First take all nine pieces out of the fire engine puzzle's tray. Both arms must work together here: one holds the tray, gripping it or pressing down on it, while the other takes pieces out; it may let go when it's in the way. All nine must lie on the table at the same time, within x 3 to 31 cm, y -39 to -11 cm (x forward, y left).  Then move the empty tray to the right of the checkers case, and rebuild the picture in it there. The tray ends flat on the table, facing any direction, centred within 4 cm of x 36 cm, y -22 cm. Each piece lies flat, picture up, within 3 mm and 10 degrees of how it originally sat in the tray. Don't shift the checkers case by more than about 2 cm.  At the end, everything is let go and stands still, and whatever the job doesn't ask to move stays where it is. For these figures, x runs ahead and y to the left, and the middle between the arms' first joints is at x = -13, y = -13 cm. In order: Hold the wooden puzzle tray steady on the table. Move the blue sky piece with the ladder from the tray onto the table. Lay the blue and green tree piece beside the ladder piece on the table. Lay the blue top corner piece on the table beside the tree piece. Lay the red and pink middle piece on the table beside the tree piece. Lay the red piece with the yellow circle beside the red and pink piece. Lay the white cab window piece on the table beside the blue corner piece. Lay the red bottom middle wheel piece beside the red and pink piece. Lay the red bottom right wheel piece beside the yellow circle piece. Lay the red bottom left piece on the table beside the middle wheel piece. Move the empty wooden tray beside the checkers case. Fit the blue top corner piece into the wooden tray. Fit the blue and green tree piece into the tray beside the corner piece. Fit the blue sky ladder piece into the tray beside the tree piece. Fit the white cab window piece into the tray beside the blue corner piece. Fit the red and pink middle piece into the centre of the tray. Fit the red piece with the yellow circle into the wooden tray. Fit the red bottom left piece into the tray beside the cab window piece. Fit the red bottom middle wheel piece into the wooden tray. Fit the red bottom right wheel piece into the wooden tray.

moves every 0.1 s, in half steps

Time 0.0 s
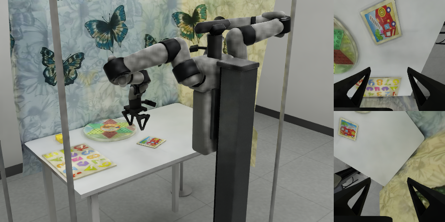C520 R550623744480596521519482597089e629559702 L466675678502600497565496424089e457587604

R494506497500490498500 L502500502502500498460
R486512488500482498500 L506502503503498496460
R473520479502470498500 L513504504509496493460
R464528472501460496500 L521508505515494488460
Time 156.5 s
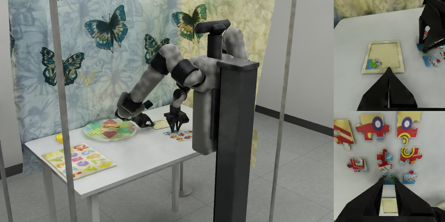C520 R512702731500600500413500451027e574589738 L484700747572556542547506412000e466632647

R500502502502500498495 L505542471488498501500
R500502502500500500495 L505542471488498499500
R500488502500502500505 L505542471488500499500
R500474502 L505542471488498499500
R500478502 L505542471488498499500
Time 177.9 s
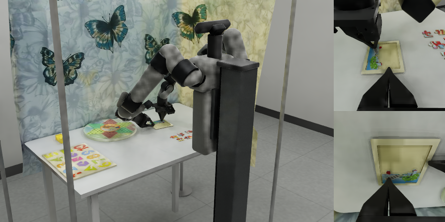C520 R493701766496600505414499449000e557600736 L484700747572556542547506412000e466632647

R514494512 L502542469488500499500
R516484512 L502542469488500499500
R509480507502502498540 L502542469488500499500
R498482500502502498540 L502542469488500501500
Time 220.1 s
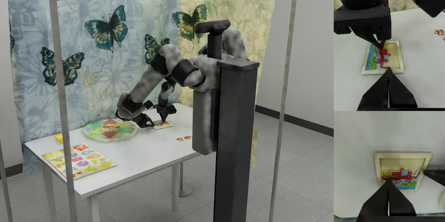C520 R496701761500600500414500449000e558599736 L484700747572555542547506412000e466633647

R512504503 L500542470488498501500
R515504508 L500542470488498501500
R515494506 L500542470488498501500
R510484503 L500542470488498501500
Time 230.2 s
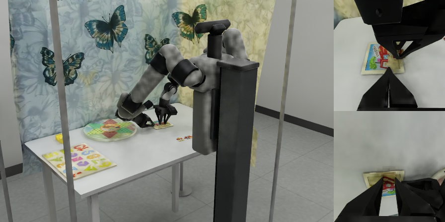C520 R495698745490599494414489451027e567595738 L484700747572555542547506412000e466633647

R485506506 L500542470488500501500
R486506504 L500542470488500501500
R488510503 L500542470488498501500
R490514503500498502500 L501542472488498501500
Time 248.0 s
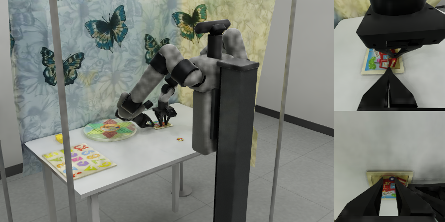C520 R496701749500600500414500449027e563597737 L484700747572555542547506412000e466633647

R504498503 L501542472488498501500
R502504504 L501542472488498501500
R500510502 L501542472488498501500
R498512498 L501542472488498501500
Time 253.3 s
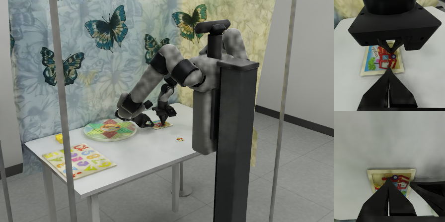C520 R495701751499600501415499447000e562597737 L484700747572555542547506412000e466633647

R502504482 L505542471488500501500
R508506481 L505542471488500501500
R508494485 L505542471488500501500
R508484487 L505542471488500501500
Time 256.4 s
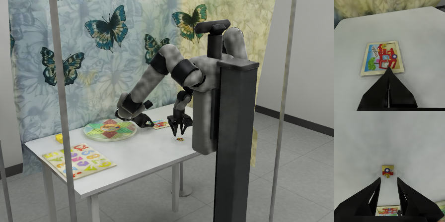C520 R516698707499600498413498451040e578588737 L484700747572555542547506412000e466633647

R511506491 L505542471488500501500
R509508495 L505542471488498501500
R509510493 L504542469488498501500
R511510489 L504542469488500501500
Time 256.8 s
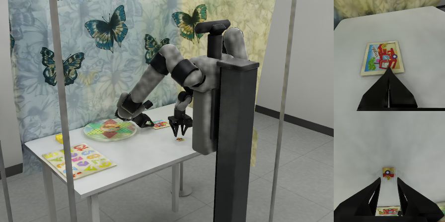C520 R517698707499600499413499451040e578588737 L484700747572555542547506412000e466633647

R510510487 L505542471488500499500
R508510487 L505542471488500499500
R509510489 L504542469488500499500
R505506491 L504542469488500499500
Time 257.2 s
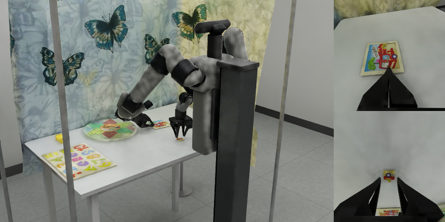C520 R518699706499600500413499451040e578588737 L484700747572555542547506412000e466633647

R503506494 L505542471488500499500
R501504494 L504542469488500499500
R501504496 L505542471488500501500
R501504496 L504542469488500501500
R501504496 L504542469488500501500
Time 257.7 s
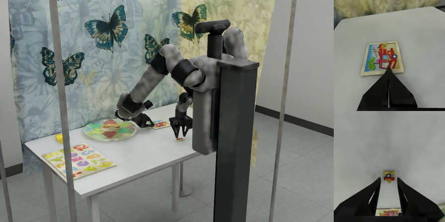C520 R519699705499600499413499451040e578589737 L484700747572555542547506412000e466633647

R501504496 L505542471488500501500
L505542471488500501500
L504542469488500501500
L504542469488500501500
L505542471488500501500
R499500504502500498500 L505542471488500501500
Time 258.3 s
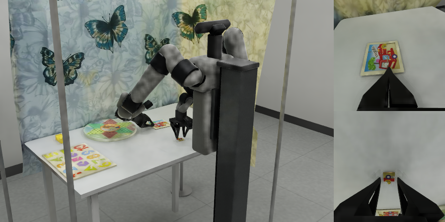C520 R519699705499600500413499451040e577589737 L484700747572555542547506412000e466633647

R495500507503500496500 L504542469488500501500
R495508505 L504542469488500501500
R495516507 L505542471488500501500
R499516506 L505542471488500501500
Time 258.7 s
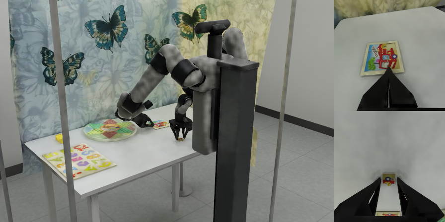C520 R519701704502600500413502450040e576590738 L484700747572555542547506412000e466633647

R497512506 L505542471488500501500
R495506507 L504542469488500501500
R497502504 L504542469488500501500
R497502506500500502482 L505542471488500501500
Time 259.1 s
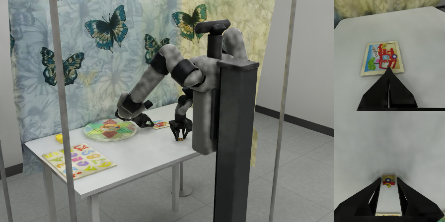C520 R519702704501600500413502450036e575591738 L484700747572555542547506412000e466633647

R495502507500500502482 L504542469488500501500
R499502506500502500491 L504542469488500501500
R499502506500502500495 L505542471488500501500
R501502506500502500495 L505542471488500501500
R501502506500502500495 L505542471488500501500
R501488506500502500505 L504542469488500501500
R500474504 L504542469488500501500
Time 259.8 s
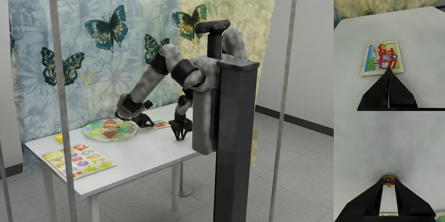C520 R518702705501600501413501450027e576591738 L484700747572555542547506412000e466633647

R500478504 L505542471488500501500
R498486502 L505542471488500501500
R500492500 L504542469488500501500
R500492500 L504542469488500501500
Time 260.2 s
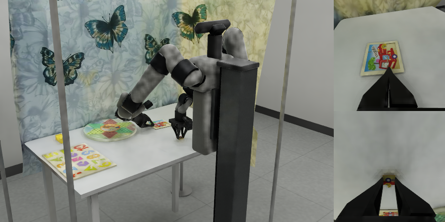C520 R518700705500600501413501451027e577590738 L484700747572555542547506412000e466633647

R498494500 L505542471488500501500
L504542469488500501500
L504542469488500501500
L505542471488500501500
R494496515 L505542471488500501500
R490492531500498500500 L504542469488500501500
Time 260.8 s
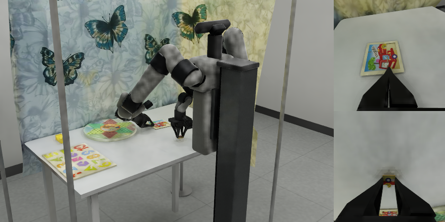C520 R518699705501600499414500450027e577589738 L484700747572555542547506412000e466633647

R481496559 L504542469488500501500
R479500577 L505542471488500501500
R482502565502500502500 L504542469488500501500
R481502561 L504542469488500501500
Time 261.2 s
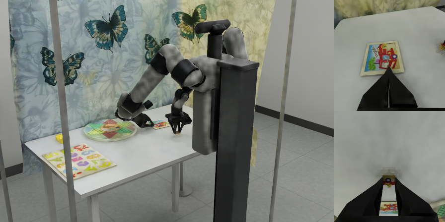C520 R514698718501600501414501449027e577588738 L484700747572555542547506412000e466633647

R480504565 L505542471488500501500
R478504563500500502500 L505542471488500501500
R479504555 L505542471488500501500
R475506556 L504542469488500501500
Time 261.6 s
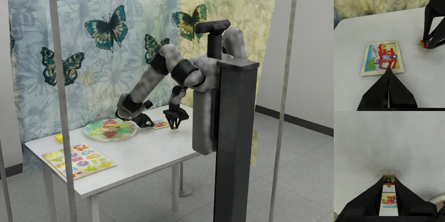C520 R510697732501600501414501448027e575588738 L484700747572555542547506412000e466633647

R475506556500498502500 L504542469488500501500
R478506551 L505542471488500501500
R479508545 L505542471488500501500
R478508549500498502500 L504542469488500501500
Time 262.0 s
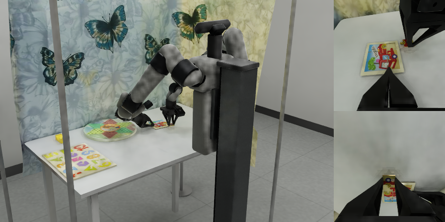C520 R506697743500600501414501448027e572590738 L484700747572555542547506412000e466633647

R486508532 L504542469488500501500
R488510520 L505542471488500501500
R486510520 L505542471488500501500
R487508522498498500500 L504542469488500501500
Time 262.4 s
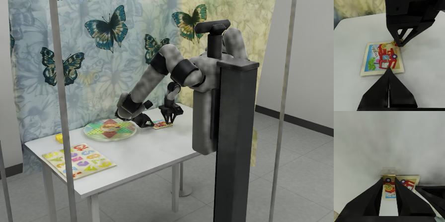C520 R504698749500600500415500448027e569592738 L484700747572555542547506412000e466633647

R490506517 L504542469488500501500
R491508511 L505542471488500501500
R491508509 L505542471488500501500
R493508507500496502500 L504542469488500501500
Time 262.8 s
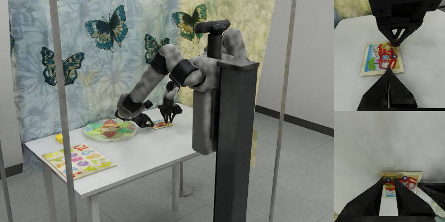C520 R503698752500600500415500447027e567593738 L484700747572555542547506412000e466633647

R493510507 L504542469488500501500
R495512507 L505542471488500501500
R495512505 L505542471488500501500
R494510501 L504542469488500501500
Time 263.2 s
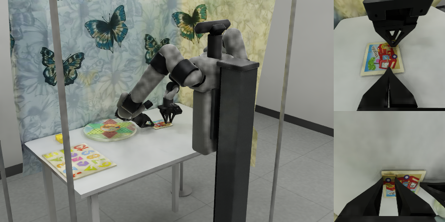C520 R503699754500600500415500447027e567594738 L484700747572555542547506412000e466633647

R496506499 L504542469488500501500
R496506499 L505542471488500501500
R496504499 L505542471488500501500
R498504500 L504542469488500501500
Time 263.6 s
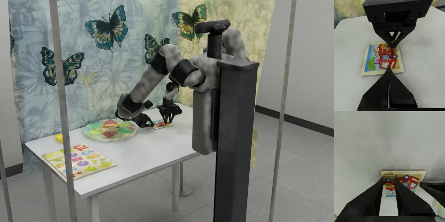C520 R502700753500600500416500446027e566595738 L484700747572555542547506412000e466633647

R498504498 L504542469488500501500
L505542471488500501500
L505542471488500501500
L504542469488500501500
L504542469488500501500
L505542471488500501500
R498502502 L505542471488500501500
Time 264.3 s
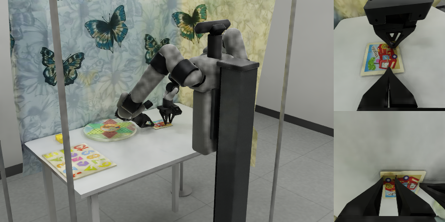C520 R502700753500600500416500446027e566595738 L484700747572555542547506412000e466633647

R495504505 L505542471488500501500
R496506502 L504542469488500501500
R498506498 L504542469488500501500
R500504498500500500514 L505542471488500501500
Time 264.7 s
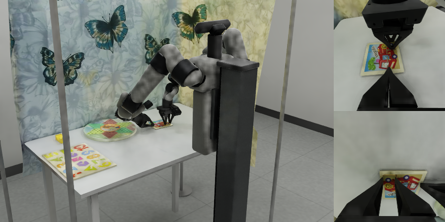C520 R502701754500600500416500446029e565596738 L484700747572555542547506412000e466633647

R500502500500500500508 L505542471488500501500
L505542471488500501500
L504542469488500501500
L504542469488500501500
L505542471488500501500
R500496500 L505542471488500501500
R500490500 L504542469488500501500
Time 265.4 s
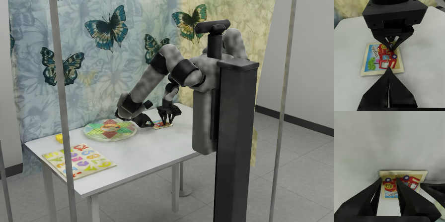C520 R502701754500600500416500446036e565596738 L484700747572555542547506412000e466633647

R500490500500500500464 L504542469488500501500
R502494500500500500464 L505542471488500501500
R502496498500500500480 L505542471488500501500
R502496498 L504542469488500501500
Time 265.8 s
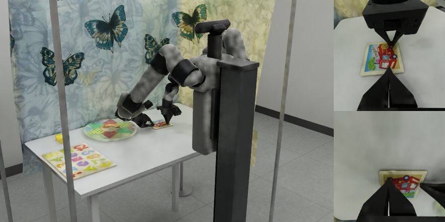C520 R502701754500600500416500446000e565596738 L484700747572555542547506412000e466633647

R504496500 L504542469488500501500
R504496500 L505542471488500501500
R502500504 L505542471488500501500
R500506504 L504542469488500501500
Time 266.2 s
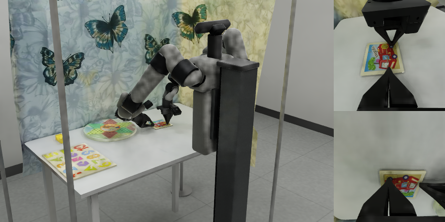C520 R502700754499600500416499446000e565595738 L484700747572555542547506412000e466633647

R502512502 L504542469488500501500
R500514502 L504542469488500501500
R496512502 L505542471488500501500
R493506507 L504542469488500501500
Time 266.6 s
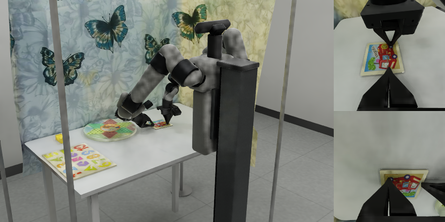C520 R501701755499600500416499446000e565596738 L484700747572555542547506412000e466633647

R493506509 L504542469488500501500
R493504511 L505542471488498501500
R491504505 L505542471488500501500
R488506497 L505542471488500499500
